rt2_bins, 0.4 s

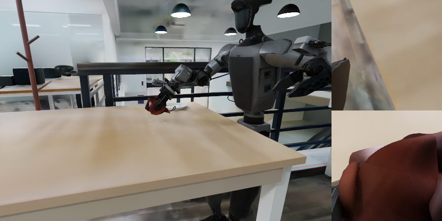R 398 -81 73, 68 -6 -73, -8 -100 1, 71. L 157 344 189, 77 -32 -56, -38 -93 1, 80. Camera 537 703 252, -22 -94 -25, -97 23 0

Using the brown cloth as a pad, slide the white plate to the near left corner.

0 128 128 128 128 128 128 45 128 128 128 128 128 128 0
